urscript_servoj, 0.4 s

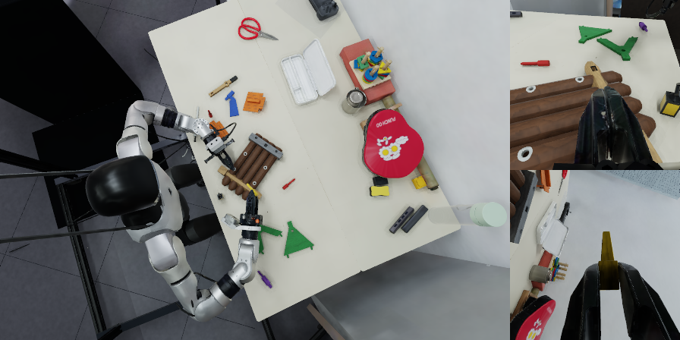R joints -13 -64 16 -14 -56 -36 -24, 267 -77 178, 43 90 1, -30 14 94, 14. L joints -14 60 -39 -9 -44 -14 -38, 237 46 79, 27 -95 -17, -96 -27 0, 0. Camera 240 -160 1040, 7 17 -98, 93 -37 0
servoj([-0.2209, -1.1249, 0.2849, -0.2363, -0.9742, -0.6332, -0.4240]) # right
rq_move(211) # right
servoj([-0.2507, 1.0478, -0.6791, -0.1592, -0.7652, -0.2429, -0.6596]) # left
rq_move(255) # left

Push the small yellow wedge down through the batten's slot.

servoj([-0.2714, -1.2046, 0.2259, -0.3705, -1.0728, -0.6170, -0.1921]) # right
rq_move(255) # right
